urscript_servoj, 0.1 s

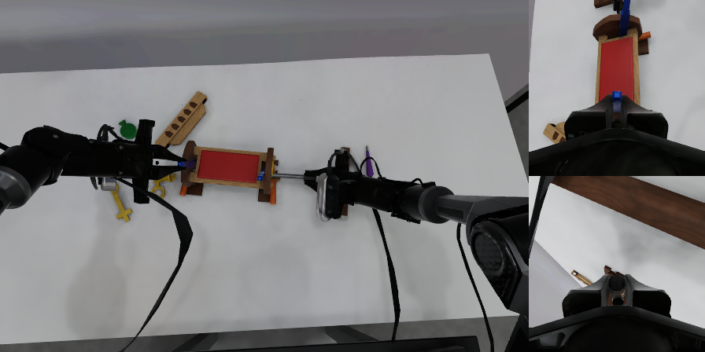R joints 5 135 -57 -63 -41 -18, 408 -92 48, 42 66 -62, -86 8 -50, 18. L joints 1 115 -72 -51 52 -41, 407 177 163, 20 -64 -74, -93 11 -34, 9. Camera 177 18 774, 31 -1 -95, -3 -100 0
servoj([0.0842, 2.3517, -0.9863, -1.0952, -0.7124, -0.3192]) # right
rq_move(209) # right
servoj([0.0131, 2.0093, -1.2507, -0.8946, 0.9019, -0.7240]) # left
rq_move(233) # left

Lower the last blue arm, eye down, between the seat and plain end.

rq_move(248) # right
servoj([0.0123, 2.0275, -1.2281, -0.9098, 0.8718, -0.6909]) # left
rq_move(255) # left
